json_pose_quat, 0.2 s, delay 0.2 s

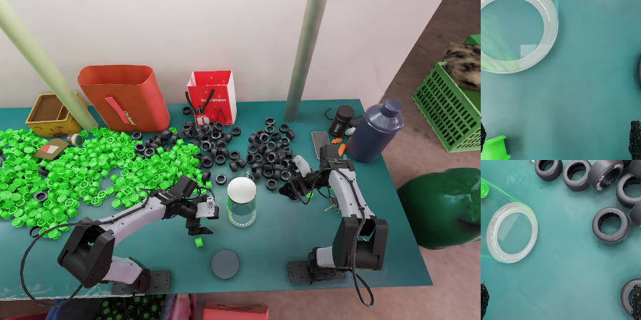R 276 -236 149, 22 63 -75, 62 -68 -39, 94. L 189 61 76, -8 -61 -79, -100 9 3, 93. Camera -133 -38 990, 54 -3 -84, -6 -100 -1
{"right": {"position": [0.276, -0.236, 0.149], "rotation": [0.284, -0.892, -0.280, -0.214], "gripper": 0.094}, "left": {"position": [0.189, 0.061, 0.076], "rotation": [0.249, 0.640, -0.697, 0.206], "gripper": 0.093}}

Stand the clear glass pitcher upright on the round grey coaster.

{"right": {"position": [0.230, -0.158, 0.111], "rotation": [0.457, -0.738, -0.390, -0.307]}, "left": {"position": [0.244, 0.029, 0.106], "rotation": [0.303, 0.444, -0.745, 0.394], "gripper": 0.094}}
